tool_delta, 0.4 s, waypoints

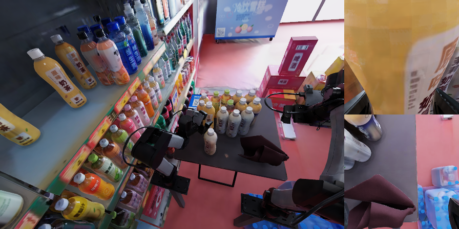R 428 492 349, 12 88 45, 96 1 -27, 98. L 108 656 523, 76 21 61, 63 -3 -78, 60. Camera 799, -11 74 67, 99 15 0

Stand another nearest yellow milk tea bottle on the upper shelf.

R500500500 L616500396511503500480
